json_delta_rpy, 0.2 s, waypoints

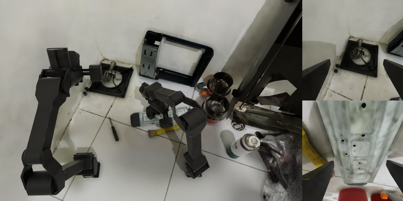R 274 -135 22, 2 -43 -90, 100 10 -2, 86. L 353 236 300, 78 1 -63, 2 -100 0, 86. Camera -103 -45 862, 48 0 -88, -1 -100 -1

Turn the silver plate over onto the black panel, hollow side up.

{"right": {"position": {"x": 0.4, "y": -3.1, "z": -7.5}, "rotation": {"roll": 0.1, "pitch": 0.0, "yaw": 0.3}}}
